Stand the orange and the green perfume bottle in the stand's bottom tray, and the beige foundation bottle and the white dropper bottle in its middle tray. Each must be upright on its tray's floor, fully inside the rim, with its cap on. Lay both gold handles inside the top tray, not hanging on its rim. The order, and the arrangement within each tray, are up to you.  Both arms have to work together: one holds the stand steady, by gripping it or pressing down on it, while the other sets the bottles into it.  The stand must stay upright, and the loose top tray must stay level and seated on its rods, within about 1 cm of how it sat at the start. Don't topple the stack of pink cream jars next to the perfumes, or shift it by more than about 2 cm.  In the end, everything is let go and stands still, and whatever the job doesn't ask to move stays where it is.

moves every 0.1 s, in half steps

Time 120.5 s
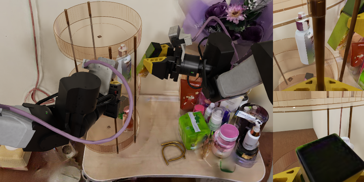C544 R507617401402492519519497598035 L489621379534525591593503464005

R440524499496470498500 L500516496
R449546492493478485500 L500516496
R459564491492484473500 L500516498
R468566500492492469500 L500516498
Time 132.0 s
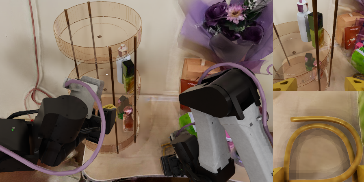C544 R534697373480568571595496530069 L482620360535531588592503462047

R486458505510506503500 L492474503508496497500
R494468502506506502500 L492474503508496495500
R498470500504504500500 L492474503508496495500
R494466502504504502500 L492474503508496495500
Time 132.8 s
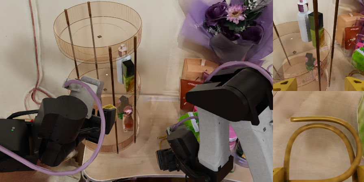C544 R531690374480564574595495529069 L482620360535531588592503462047

R494472502 L494474502508496497500
R496478500 L494474502508496497500
R498484500 L494474502508496495500
R498484500 L494474502506496496500
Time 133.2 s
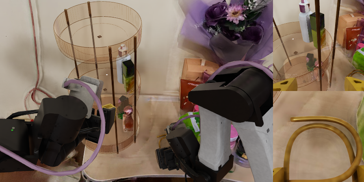C544 R531689374480564574595495529069 L481620360534531589593504463047

R498484500 L496476502506498496500
R498484500 L498478502506498498500
R496484500 L498478502506498498500
R496484500 L498478502506498498500
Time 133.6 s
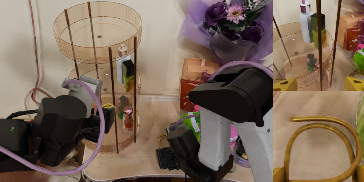C544 R531689374480564574596495529069 L481620360534530589593504463047

R498486502 L498478502506498498500
R500490500 L498478502506500498500
R500490500 L500478500504500496500
R500490500 L500480500504500496500
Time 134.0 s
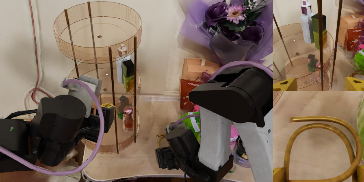C544 R530689374480564575596496529069 L481619360534530589593504464047

R500490500 L502482500
R500490500 L502482500
R500490500 L502482500
R500490500 L502482500
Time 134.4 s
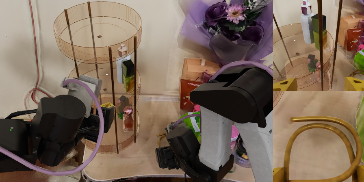C544 R530688374480563575596496529069 L481619360534530589593504464047

R498494500 L502482502
L502482500
L502482500
L502482500
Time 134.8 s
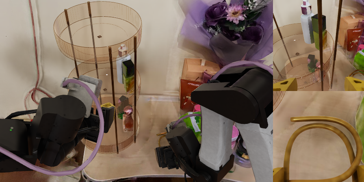C544 R530687374480563575596496528069 L481619360534530589593504464047

L502482502
L502482502
L500484502
L500486502
L500486502
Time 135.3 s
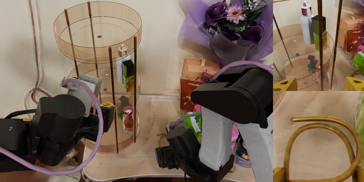C544 R530687374480563575596496528069 L481618360534529589593504464047

L502488502
L502488502
R490468507 L502488502
R479434512498502500500 L502488502
R471392508498498500500 L502488502
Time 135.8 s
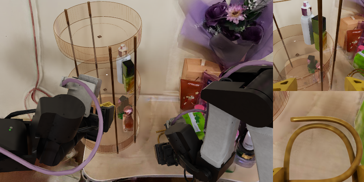C544 R528680375479562576596497529069 L481618360534529589593504464047

R468372502498496498500 L502488502
R483382483491488493500 L500490502
R492400469485484485500 L500492502
R499408462482480481500 L500496500
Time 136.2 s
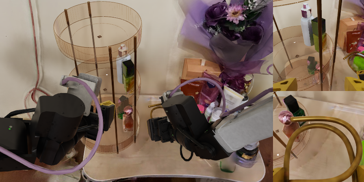C544 R523654376474557578595500532069 L481618360534529590593504464047

R497406458482478481500 L500496500
R497398458485476483500 L500496500
R495394460485476485500 L500496500
R495392460485474485500 L500496500
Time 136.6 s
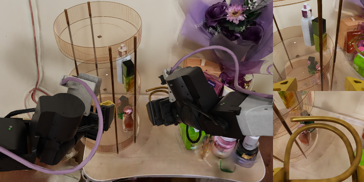C544 R521633373469558575592499539069 L481617360534529590593504464047

R495390460487474487500 L500496500
R493390460487474487500
R491388463489474489500
R487390467489474489500
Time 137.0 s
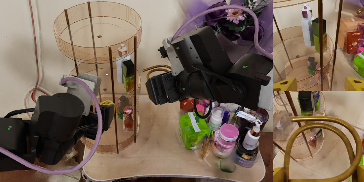C544 R520611370463560571588498547069 L481617360534528590593503464047

R484394471487474489500
R477394484489474489500
R469398494489474489500
R451418520491474489500
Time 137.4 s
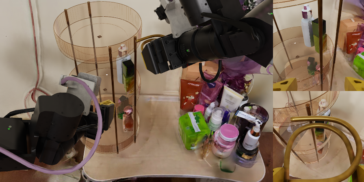C544 R516588370456559568583498556069 L481617360534528590593503464047

R437432541491476491500
R428468556491478491500
R428494558491480493500
R430508556494482494500
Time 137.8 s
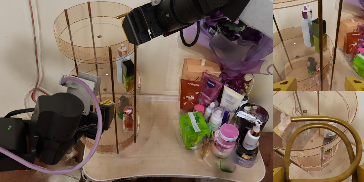C544 R506580379454562563579496561069 L481617360534528590593503464047

R449506538496484496500
R445502542498486500500
R442504549500486500500
R429504562500486502500
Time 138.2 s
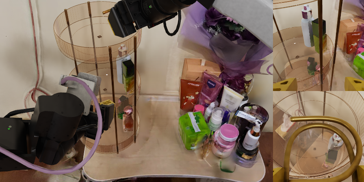C544 R498580386451562562576496564069 L481617360534528590593503464047

R444512549498488500500
R444520551500490502500
R444520553502490504500
R431514566507490510500
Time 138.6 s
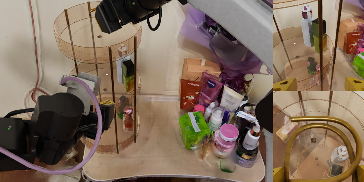C544 R490583393450562560575496566069 L481617360534528590593503464047

R439510561509490509500
R438524559507492508500
R438530559505492508500
R448520550505492508500
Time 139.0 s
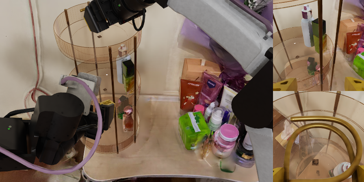C544 R483587400449561561574496567069 L481617360534528590593503464047

R457534541500494502500
R468546533494496496500
R474546528494496496500
R478552524492496495500
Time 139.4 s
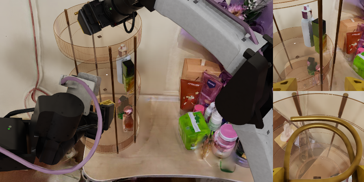C544 R478592404449562560574496567069 L481617360534528590593503464047

R483548517494494496500
R485536515498494500500
R486532505496496500500
R490530495494498498500
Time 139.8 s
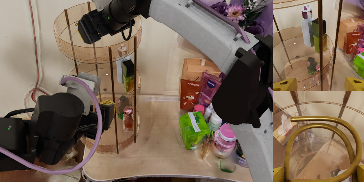C544 R478599405452566557574496567069 L481617360534528590593503464047

R490508495
R492502499
R492502499500498502518
R492502499500498502518
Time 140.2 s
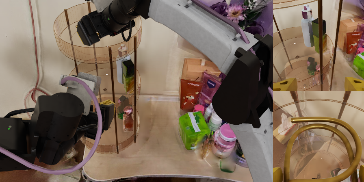C544 R478600405452567557574496567080 L481617360534528590593503464047

R494502498500498502512
R494500500
R494498502
R496498500
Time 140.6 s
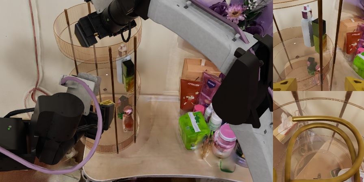C544 R478600405452567557574496567086 L481617360534528590593503464047

R498466502505498508500
R500436502511498513500
R504410496520498521500
R509398489526498524500
R526404470524498522500
